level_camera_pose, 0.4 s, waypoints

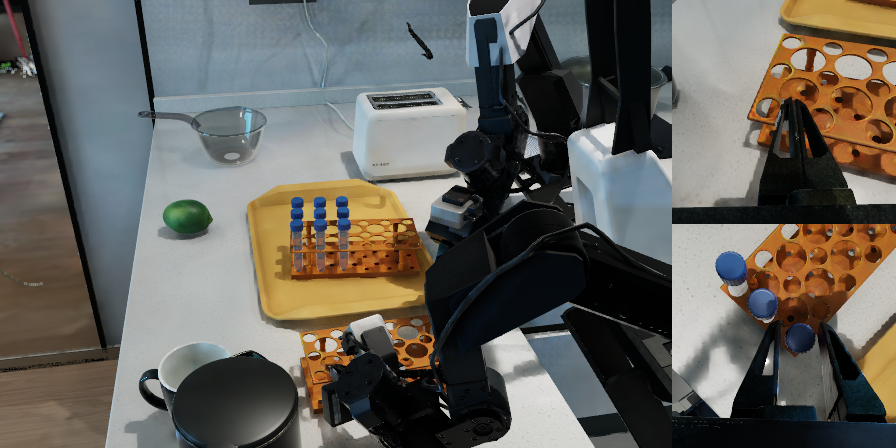R 151 549 746, -41 74 -53, -80 0 60, 25. L 1 591 629, -46 29 84, 88 4 47, 0. Camera 658, 0 51 86, 100 0 0
R538637437459574447420500560025 L500648407454529584588504547000

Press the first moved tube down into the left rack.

R538634437459574447420499560025 L502651406455533583588499548000
